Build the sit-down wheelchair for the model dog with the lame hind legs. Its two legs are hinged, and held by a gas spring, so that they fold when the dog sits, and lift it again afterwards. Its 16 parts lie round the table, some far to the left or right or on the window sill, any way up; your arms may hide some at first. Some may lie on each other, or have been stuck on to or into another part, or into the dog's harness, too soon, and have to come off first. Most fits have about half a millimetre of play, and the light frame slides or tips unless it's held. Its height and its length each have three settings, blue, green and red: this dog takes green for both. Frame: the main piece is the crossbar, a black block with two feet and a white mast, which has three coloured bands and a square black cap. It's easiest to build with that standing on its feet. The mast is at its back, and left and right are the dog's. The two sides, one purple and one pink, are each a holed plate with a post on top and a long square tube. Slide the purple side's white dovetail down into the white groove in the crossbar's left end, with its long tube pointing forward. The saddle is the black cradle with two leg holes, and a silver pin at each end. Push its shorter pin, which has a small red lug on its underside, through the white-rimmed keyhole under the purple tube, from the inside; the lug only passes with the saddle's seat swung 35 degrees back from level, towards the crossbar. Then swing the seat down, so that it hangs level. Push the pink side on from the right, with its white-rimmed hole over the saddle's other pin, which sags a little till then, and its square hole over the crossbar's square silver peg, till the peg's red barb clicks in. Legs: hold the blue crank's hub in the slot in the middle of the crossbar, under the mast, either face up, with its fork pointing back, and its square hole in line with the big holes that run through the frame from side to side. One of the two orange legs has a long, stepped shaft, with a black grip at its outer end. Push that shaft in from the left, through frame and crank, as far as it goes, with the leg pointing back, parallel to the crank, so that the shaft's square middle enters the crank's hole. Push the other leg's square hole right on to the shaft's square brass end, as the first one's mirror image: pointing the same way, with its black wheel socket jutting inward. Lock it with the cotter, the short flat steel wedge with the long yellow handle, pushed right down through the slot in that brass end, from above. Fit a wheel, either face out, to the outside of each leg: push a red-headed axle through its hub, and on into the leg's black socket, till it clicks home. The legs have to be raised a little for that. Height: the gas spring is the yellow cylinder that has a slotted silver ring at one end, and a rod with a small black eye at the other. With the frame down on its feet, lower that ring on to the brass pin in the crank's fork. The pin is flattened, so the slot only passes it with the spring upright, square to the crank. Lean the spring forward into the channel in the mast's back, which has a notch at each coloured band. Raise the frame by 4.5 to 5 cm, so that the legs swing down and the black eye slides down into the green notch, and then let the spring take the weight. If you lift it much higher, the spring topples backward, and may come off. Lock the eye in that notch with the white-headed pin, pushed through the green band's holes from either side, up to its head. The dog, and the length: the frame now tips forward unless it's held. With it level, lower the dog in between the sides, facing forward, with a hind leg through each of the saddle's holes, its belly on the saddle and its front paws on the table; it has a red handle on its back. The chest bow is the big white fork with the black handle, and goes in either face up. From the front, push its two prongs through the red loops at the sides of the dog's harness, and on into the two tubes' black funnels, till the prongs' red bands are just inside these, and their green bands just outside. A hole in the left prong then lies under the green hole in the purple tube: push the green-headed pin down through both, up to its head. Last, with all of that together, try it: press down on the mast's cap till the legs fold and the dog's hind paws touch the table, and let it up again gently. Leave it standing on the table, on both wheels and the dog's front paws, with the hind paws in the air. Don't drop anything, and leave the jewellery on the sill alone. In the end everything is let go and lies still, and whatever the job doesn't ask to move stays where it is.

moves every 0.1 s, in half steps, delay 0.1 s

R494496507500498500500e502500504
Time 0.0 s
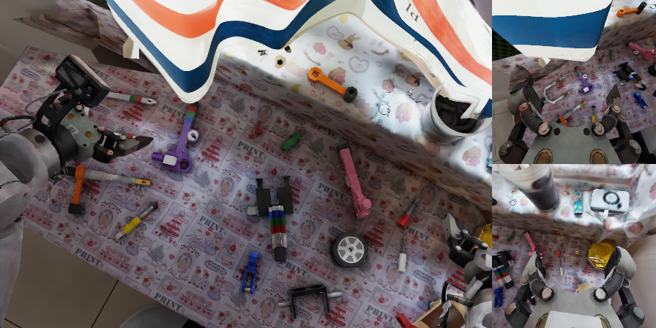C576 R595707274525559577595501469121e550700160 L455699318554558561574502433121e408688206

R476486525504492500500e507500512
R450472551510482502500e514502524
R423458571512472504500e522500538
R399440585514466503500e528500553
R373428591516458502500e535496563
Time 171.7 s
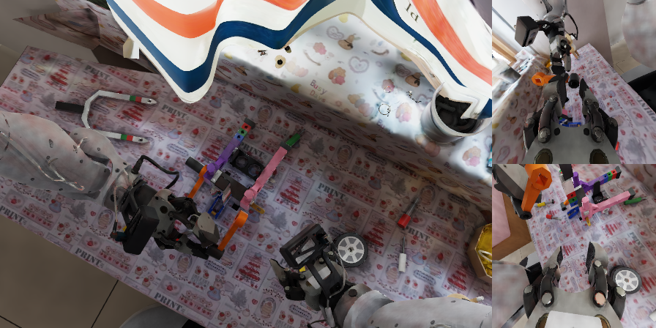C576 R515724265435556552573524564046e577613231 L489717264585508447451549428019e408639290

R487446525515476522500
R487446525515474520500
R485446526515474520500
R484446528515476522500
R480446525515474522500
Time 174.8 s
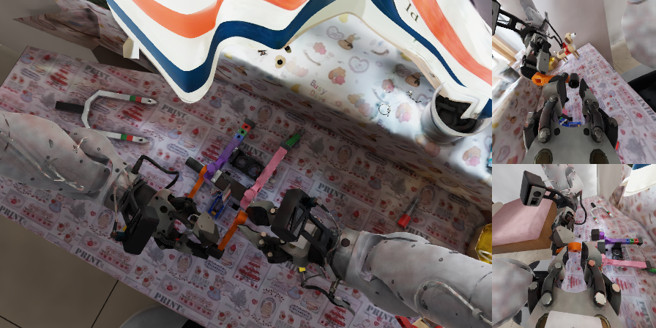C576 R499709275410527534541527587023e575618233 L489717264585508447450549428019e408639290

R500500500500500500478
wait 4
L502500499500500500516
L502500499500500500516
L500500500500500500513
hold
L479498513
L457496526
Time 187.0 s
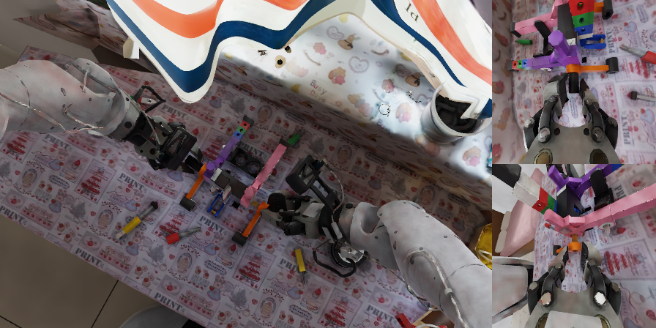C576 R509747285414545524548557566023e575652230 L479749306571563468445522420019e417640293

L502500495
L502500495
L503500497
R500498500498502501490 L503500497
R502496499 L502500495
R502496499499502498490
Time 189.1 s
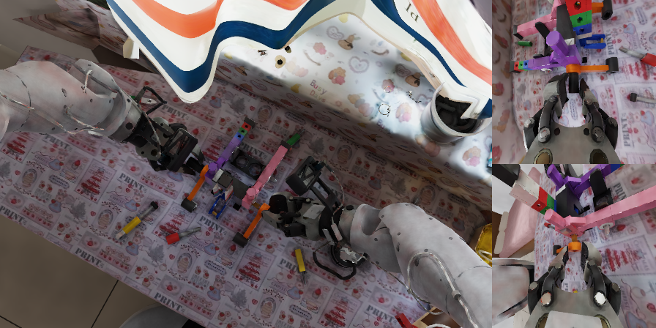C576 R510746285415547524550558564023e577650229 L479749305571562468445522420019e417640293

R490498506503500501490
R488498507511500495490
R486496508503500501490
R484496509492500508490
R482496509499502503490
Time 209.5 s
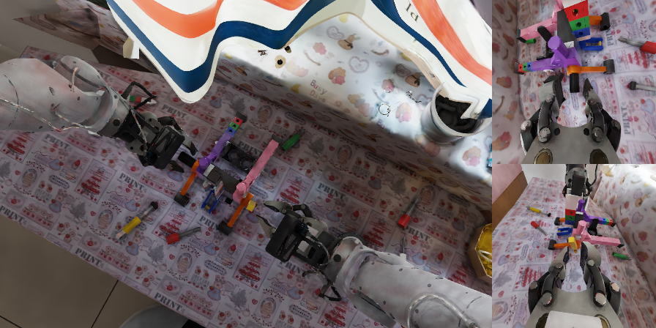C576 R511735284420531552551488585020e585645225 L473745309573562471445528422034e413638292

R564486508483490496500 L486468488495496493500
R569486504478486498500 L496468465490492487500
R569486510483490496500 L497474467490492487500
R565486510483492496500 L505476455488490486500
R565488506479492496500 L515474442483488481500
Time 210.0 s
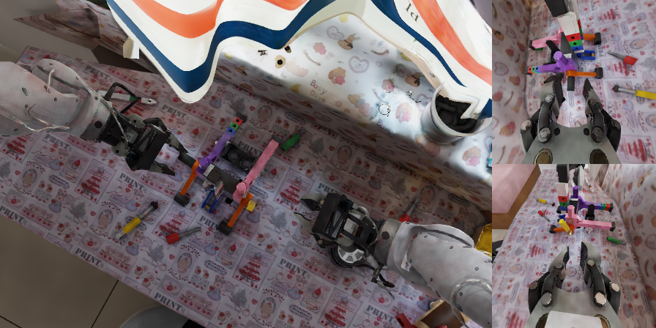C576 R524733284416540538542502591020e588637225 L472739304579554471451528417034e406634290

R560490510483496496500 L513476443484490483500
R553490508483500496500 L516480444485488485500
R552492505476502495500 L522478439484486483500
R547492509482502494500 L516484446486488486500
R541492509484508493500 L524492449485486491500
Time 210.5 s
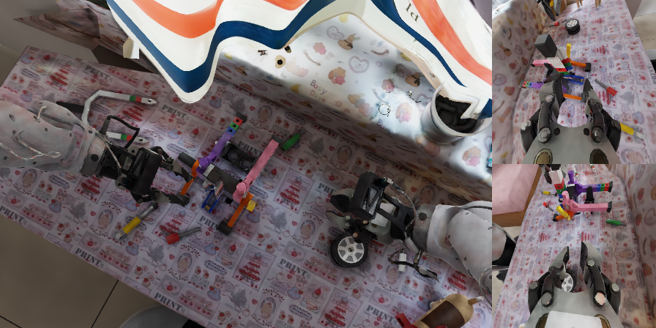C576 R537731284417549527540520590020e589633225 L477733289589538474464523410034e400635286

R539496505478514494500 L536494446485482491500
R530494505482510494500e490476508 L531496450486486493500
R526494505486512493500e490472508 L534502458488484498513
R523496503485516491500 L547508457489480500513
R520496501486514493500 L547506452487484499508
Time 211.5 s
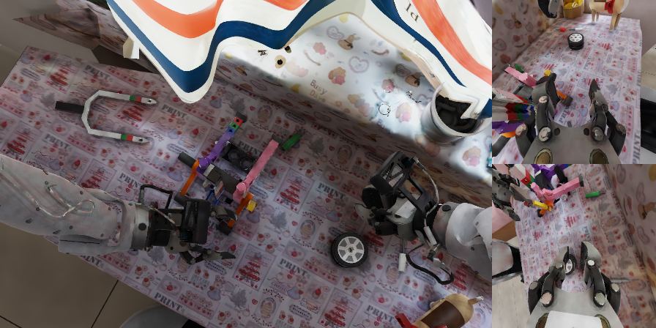C576 R550731286432566533565532568020e587620226 L499737270594535496494505400057e403646285

R503500501500518489500 L552518479492482508511
R499498498499522487500 L565516464490484506507
R499496498500512494500 L539510475494492502500
R498496496500512494500 L543510482497492503505
R504500500500520489500 L556516490497486508500
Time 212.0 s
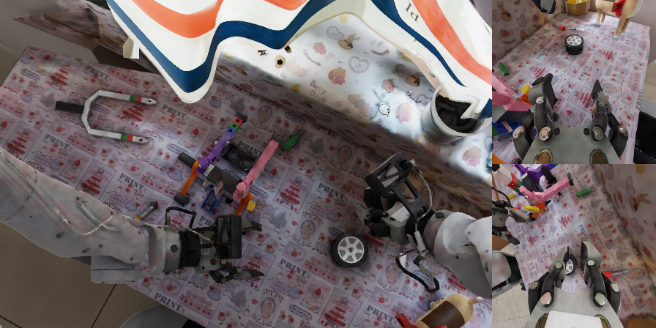C576 R551731286443571542577527558020e586614225 L510741265592540505505501400069e410653286

R498498496497520488500 L572512481494488507500
R499498498500520489500 L573510487496490506500
R499496498502518488500 L573508498498492505500
R501498497502518488500 L573508504500492506500
R497498499502512495500 L545506503502494504500e527522493
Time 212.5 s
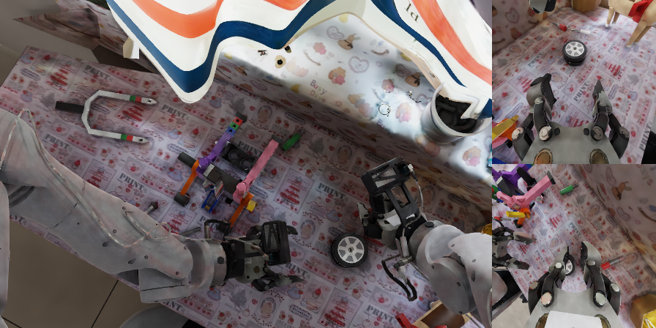C576 R553732286461576552589517542020e584610225 L528744263588546513515499401073e422660286

R500500500504510494500 L546504501501496502500e527520491
R510502502507514491500 L552512506500494506500
R506502500508514492500 L563506506500494504500
R506502498506510493500 L550504505502494504500
R514508496511512491500 L524504505
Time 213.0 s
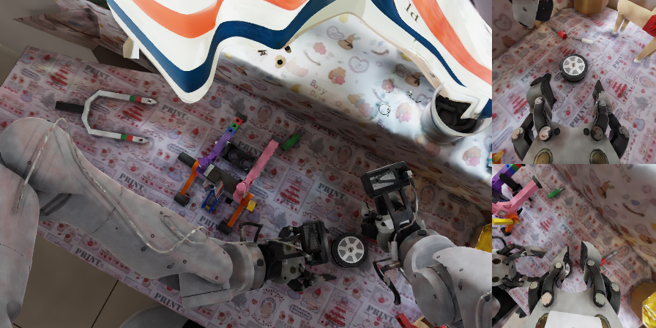C576 R555732286474576560595507531020e583609225 L542745265585550518520501402073e432665285

R521510498517514489500 L504502500
R516514491512512493500 L497504503
R517512493510510494500 L497504503
R516510496508508494500 L496504502
R511510495507506495500 L496502502
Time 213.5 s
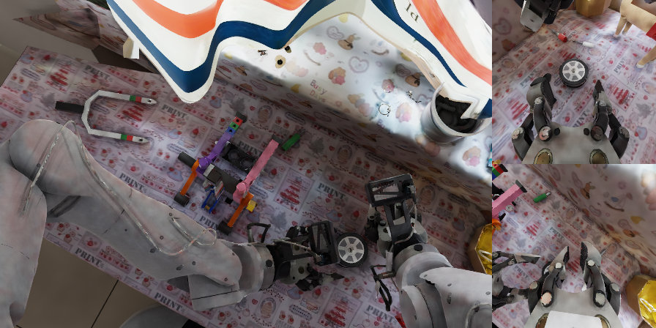C576 R560734287487569571598496522020e584614226 L543745264585550518520501402073e434665284

R511508495507506495500 L498502501
R511508495507506495500 L498502501
R509508496506506498500 L496502502
R509506496506506498500 L496502502
R506504498 L498502501
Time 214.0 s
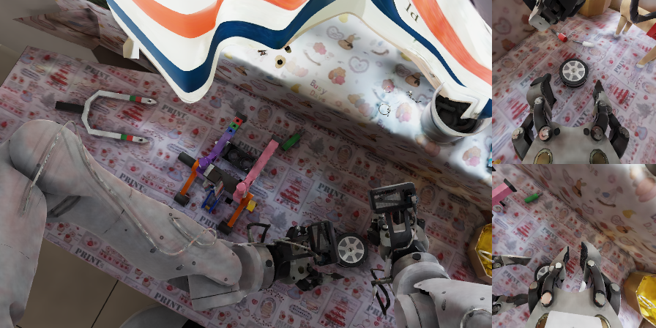C576 R563735286493565576598491517020e585617226 L543745264585550518520501402073e434666284

hold
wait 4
L503502501
L508504503
L512504504
L513502501
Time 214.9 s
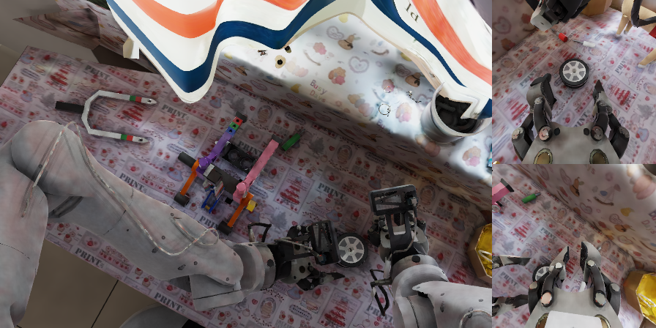C576 R563736286494564576598490516020e586618226 L544746265585550519521501402073e435666284

L509502501
L509502501503500501500
L510504502
L513502501
L510502504
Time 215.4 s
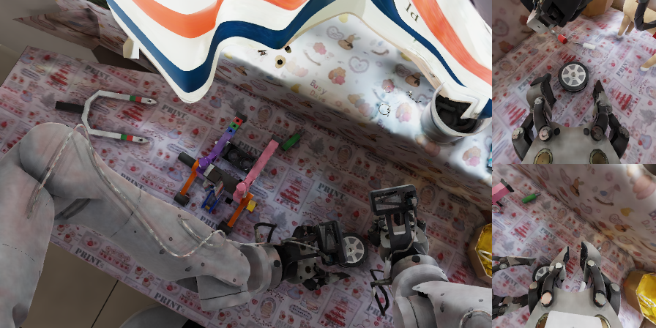C576 R563736286494564576598490516020e586618226 L546747265584550519521502402073e437667284

L510504502
L510506502
L512506502
L512504502
L512506502
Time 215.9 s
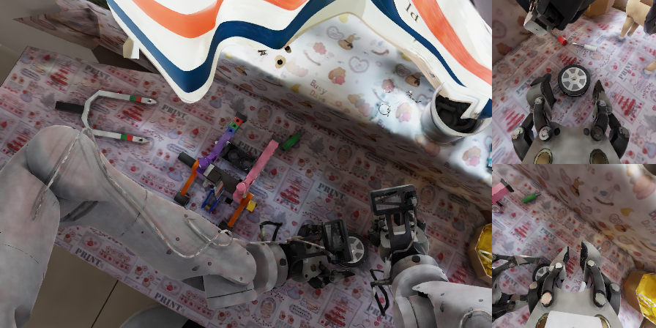C576 R563736286494564576598490516020e586618226 L549748266584550519521502402073e440667283

L510506502
L510506502
L512506502
L512504502
L507502501500500500460
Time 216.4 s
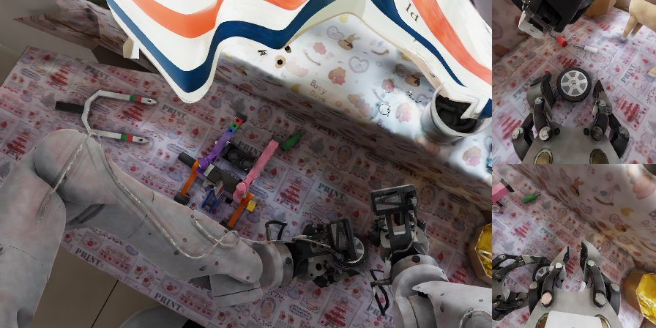C576 R563736286494564576598490516020e586618226 L551749266584550519521502402073e441668282

L503502501500500500460
L500500500500500500460
L500500500500500500460
L500500500500500500460
hold
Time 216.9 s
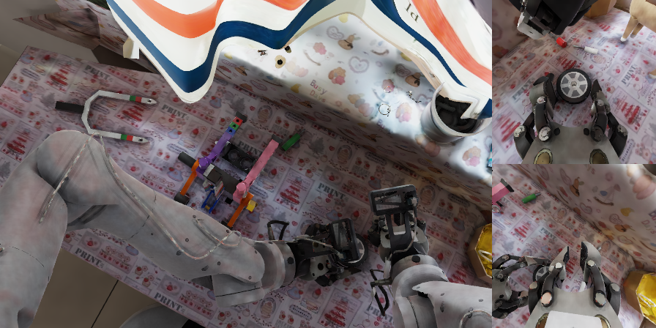C576 R563736286494564576598490516020e586618226 L552749266584550519521502402065e442668282

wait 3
L500480500
L500460500
L503468501
L503486503
hold
hold
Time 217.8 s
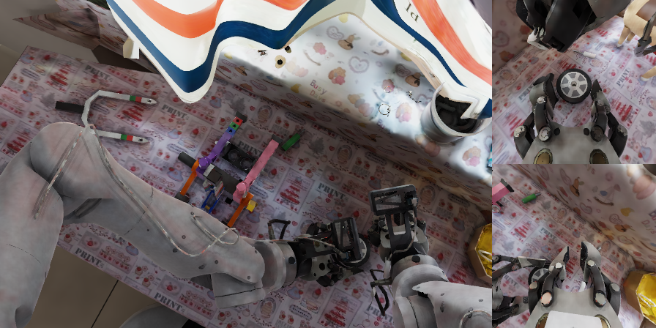C576 R563736286494564576598490516020e586618226 L552745266584550519521502402065e438665284

L476482504491500495490
L449466508481500491490
L437460515478498489490
L460470512486498493490
L461470510486498493490
L451462507482498488490
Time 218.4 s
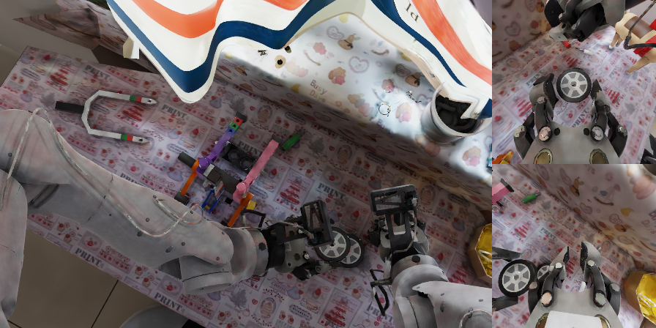C576 R563736286494564576598490516020e586618226 L540737267588546511520485403065e425661286

L439460514480496489490
L458474509486498493490
R500500500494508496500 L462470512486498493490
R502500499491518493500 L450462510479496491490
R495496504491520493500 L442460517477494492490
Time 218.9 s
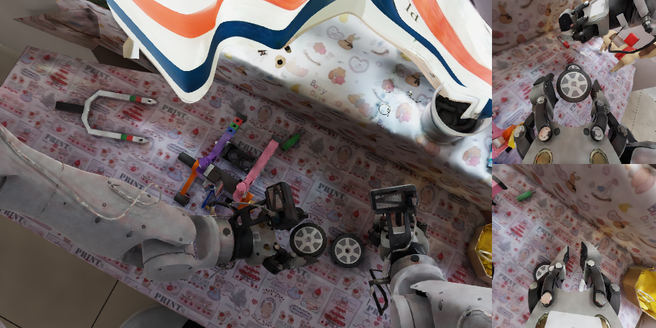C576 R565736286500567575599489511020e585618227 L529730269591541506521469407065e412655286

R494498502488524492500 L450464514474490489490
R493496503485528491500 L455468512469486489490
R491496504485530491500 L466480507468484490490
R492496506485530491500 L476488505468484490490
R492500506484530492500 L483490505466484492490
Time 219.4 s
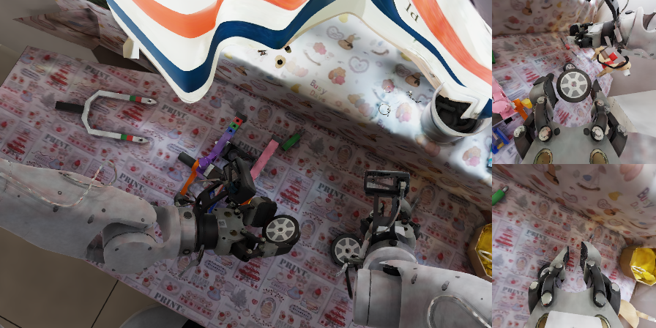C576 R566736285527576560596478484020e580617230 L517722272594533506526441424065e399649281

R492500506484530493500 L483490511467482494490
R493502505484530498500e448490526 L484488513467482494490e475500482
R496504502483532501500e441482524 L483490511467482494490e475500482
R505500502486530502500 L483488511465482495490
R511506495486530504500 L485488511465482495490
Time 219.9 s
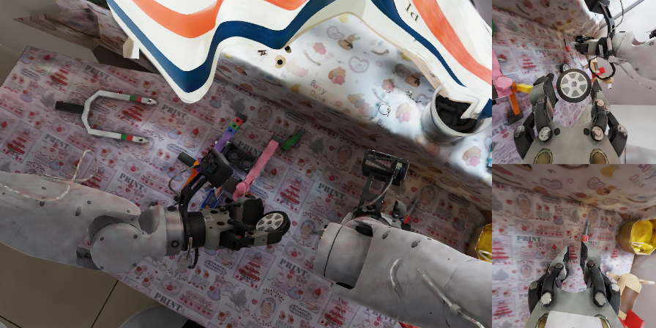C576 R566738283543583535588472460020e571618234 L513720275594532512533419451065e394649278

R518518486492526506500e478500509 L489490509474486495490
R517526482498518505500e478500509 L492494506483492496490
R523520482498512501500 L495494504488494496490
R518516486499510503500 L495496504490494498490
R514516486499508503500 L496496502491496499490
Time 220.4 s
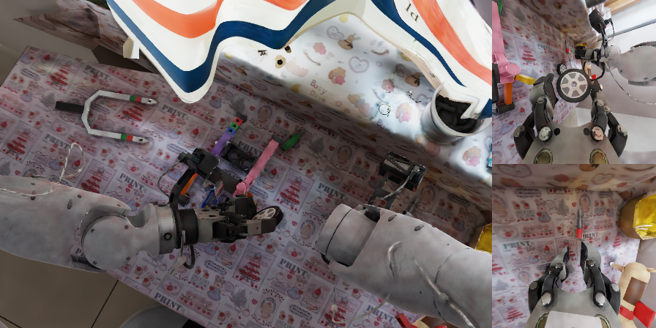C576 R569742279544586524581473448020e568618236 L511718277594531515534412467065e391648277

R512514488499508503500e487498505 L496496502493496499490
R510510492501506502500e483496505 L499496503
R510502498 L499496503497498499490
R504500500 L495496504490494498490
L493494505483492496490
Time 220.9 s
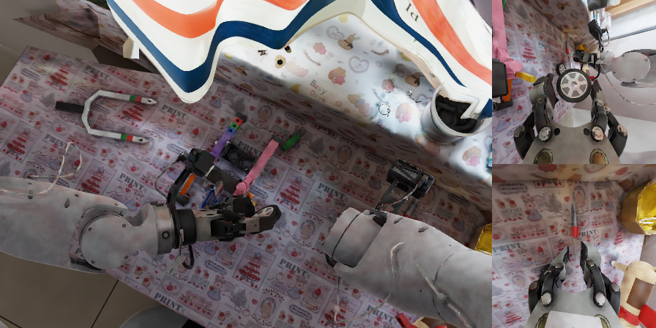C576 R572745276544587522579475444020e568619236 L510718277594531516535410475065e390647276

L492494506481492497490
L493492505484492498490
L497494503493496499490
Re488496503
Re488496503
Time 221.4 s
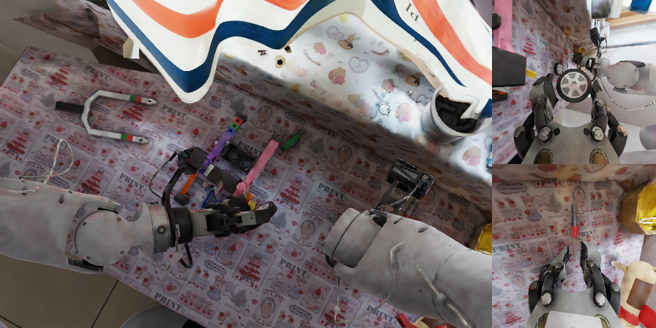C576 R571745276544587522579475444020e567619236 L508717278593532517534407486065e389646275

R503498503
hold
hold
hold
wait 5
R501504502
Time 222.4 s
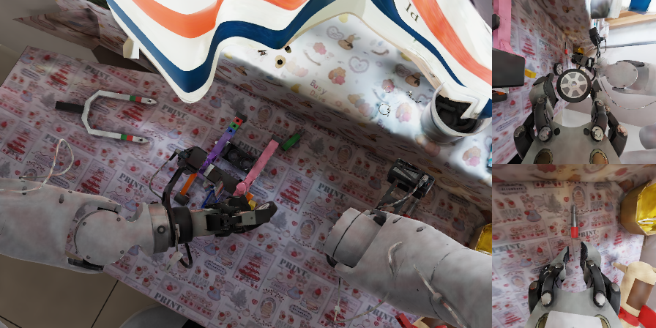C576 R572745276544587522579475444020e566619236 L509716278593532517534407486065e389646275

R503510501
R504514498498498501500
R503516497
R504514500
R504516498498498501500
